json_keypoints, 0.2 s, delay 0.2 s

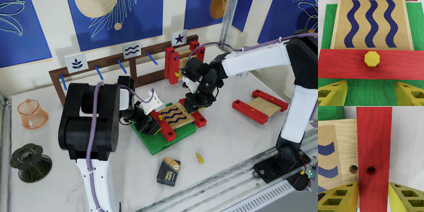R 316 -131 47, 23 10 -97, 7 -99 -8, 33. L 315 48 52, 7 -63 -78, -99 -11 0, 54. Camera -200 257 693, 65 -29 -70, -41 -91 0
{"right": {"points": [287.7, -142.3, 162.9, 313.7, -104.4, 48.9, 317.7, -156.8, 44.6]}, "left": {"points": [307.5, 123.1, 145.3, 278.4, 43.9, 52.3, 352.3, 52.1, 52.0]}}

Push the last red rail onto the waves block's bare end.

{"right": {"points": [288.7, -137.6, 168.3, 314.8, -111.5, 53.7, 317.3, -131.2, 51.5]}, "left": {"points": [307.2, 112.8, 147.3, 278.2, 31.2, 56.2, 352.3, 38.9, 56.3]}}
